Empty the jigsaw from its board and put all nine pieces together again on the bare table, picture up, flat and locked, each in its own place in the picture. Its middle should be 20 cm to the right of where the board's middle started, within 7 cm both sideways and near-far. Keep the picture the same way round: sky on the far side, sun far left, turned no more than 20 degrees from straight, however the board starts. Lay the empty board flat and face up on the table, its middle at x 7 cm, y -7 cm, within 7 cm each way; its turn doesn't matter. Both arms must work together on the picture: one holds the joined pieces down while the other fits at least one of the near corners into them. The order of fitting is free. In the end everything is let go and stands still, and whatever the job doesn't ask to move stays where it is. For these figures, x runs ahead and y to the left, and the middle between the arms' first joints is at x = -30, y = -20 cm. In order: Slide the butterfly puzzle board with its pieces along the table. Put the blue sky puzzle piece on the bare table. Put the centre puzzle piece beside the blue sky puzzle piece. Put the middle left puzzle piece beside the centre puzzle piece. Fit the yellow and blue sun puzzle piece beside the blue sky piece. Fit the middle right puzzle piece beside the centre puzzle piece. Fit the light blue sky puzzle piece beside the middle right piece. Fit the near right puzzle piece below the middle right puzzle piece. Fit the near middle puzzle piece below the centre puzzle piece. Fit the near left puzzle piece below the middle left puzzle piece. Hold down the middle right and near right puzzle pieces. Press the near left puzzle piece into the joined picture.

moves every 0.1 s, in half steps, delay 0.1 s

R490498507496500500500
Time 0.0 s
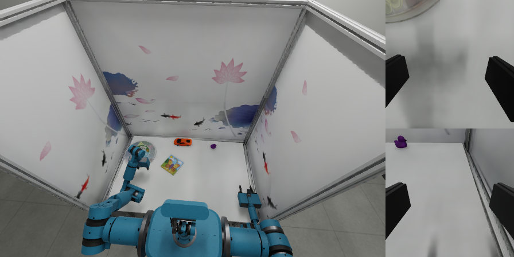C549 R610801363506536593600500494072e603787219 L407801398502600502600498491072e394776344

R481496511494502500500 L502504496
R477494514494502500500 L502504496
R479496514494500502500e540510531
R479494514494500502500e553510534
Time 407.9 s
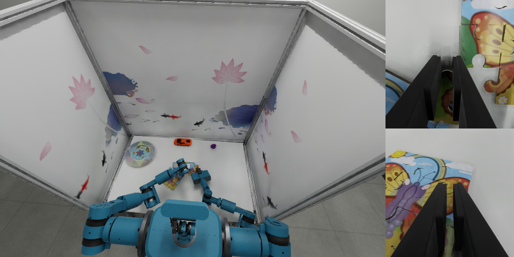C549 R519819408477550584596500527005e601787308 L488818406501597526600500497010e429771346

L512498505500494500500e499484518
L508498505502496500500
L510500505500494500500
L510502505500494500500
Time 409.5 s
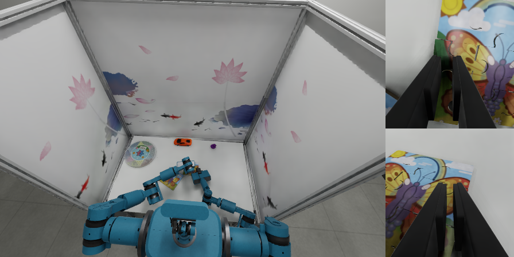C549 R519819408477550584596500527005e601787308 L494818409498597526600500509010e435764350

L504498504e499490508
L504500504502498500500e499490510
L504500504
L504500502500498502500
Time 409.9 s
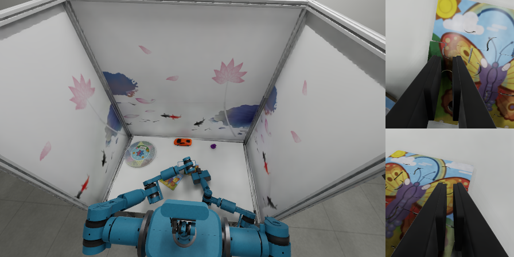C549 R519819408477550584596500527005e601787308 L495818409498596526599499511010e436763350

L504500502
hold
hold
hold
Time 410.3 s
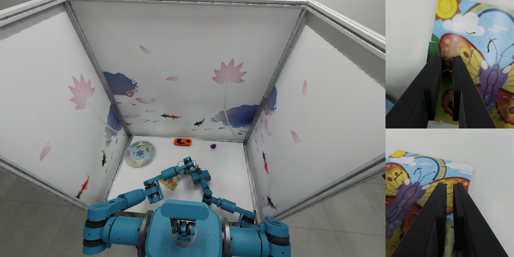C549 R519819408477550584596500527005e601787308 L496818410497596526599500512010e436762351

hold
L498500498
L498502498
L498504498
L498504498
L498504498
L498504498
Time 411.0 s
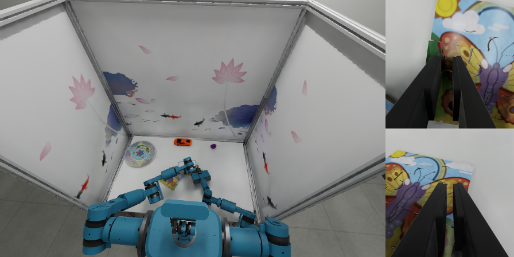C549 R519819408477550584596500527005e601787308 L496819409497596526599500512010e436763350

L498504496
L498504496
hold
hold
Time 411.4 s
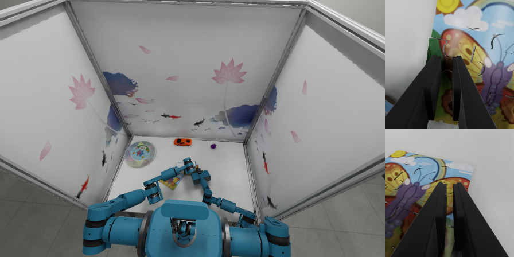C549 R519819408477550584596500527005e601787308 L495820409497596526599500512010e436763350

hold
hold
L498500500
L498500498
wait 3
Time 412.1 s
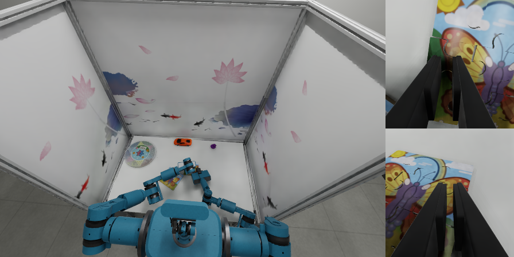C549 R519819408477550584596500527005e601787308 L495820409497596526599500512010e436763350

hold
L500496502500496498500
L502492502500492500500
L502496502
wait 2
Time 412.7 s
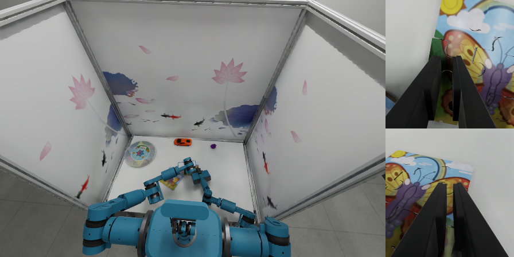C549 R519819408477550584596500527005e601787308 L495819409496596526599500515010e436763350

hold
L500500498
L500504498
L498506498
L498504498
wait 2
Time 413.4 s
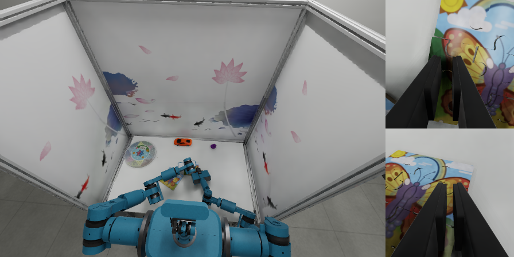C549 R519819408477550584596500527005e601787308 L495820408496596526599500515010e436763350

hold
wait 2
L500500500500500500509
L500502500500500500509
hold
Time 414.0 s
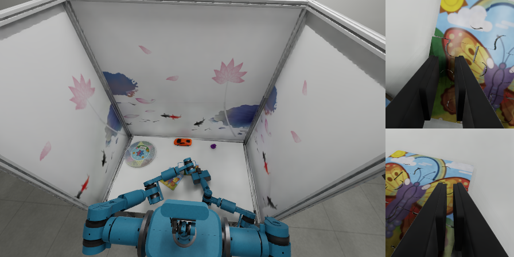C549 R519819408477550584596500527005e601787308 L495820408496596526599500515018e436763350

hold
hold
hold
L502492500500500500521
L504486500500500500521
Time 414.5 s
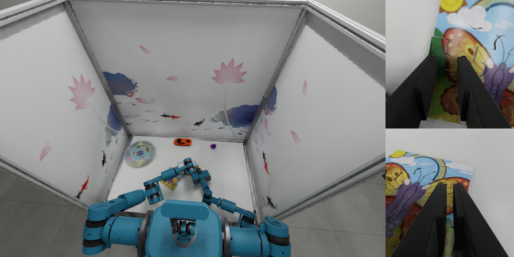C549 R519819408477550584596500527005e601787308 L495820408496596526599500515030e436763350

L504490496500500498530
L499496492500500498520
L497498492500500500509
L499498492
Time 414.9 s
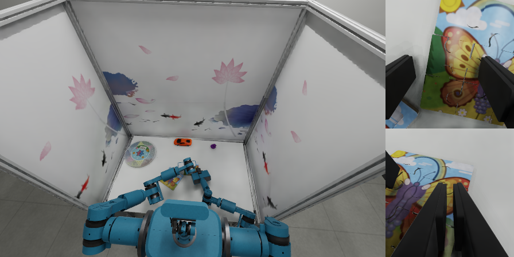C549 R519819408477550584596500527005e601787308 L495818407497596526599499515059e436764349

L499498492
L500500494
L500500494
L500500494
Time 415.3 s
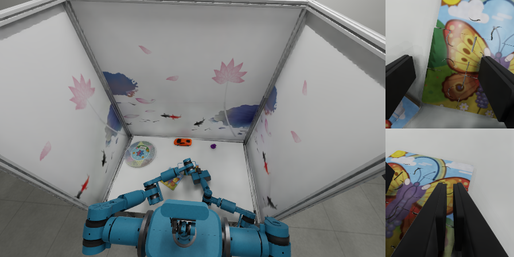C549 R519819408477550584596500527005e601787308 L495817406497596526599499515059e436764349

L500500496
L500498496
L500498496
L500500496
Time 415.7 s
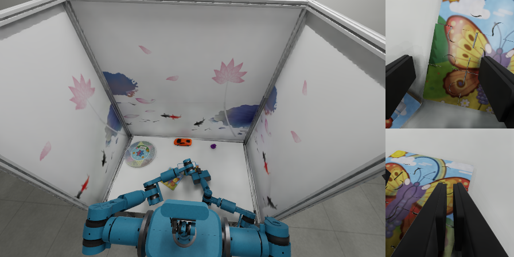C549 R519819408477550584596500527005e601787308 L495817405497596526599499515059e436765348

L500500496
L498500494
L498500494
L500500496
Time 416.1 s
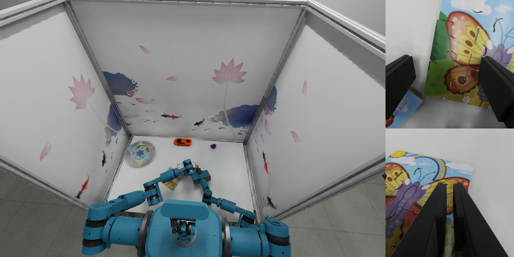C549 R519819408477550584596500527005e601787308 L495817404497596526599499515059e435765348

L500498496
L500498496
hold
hold
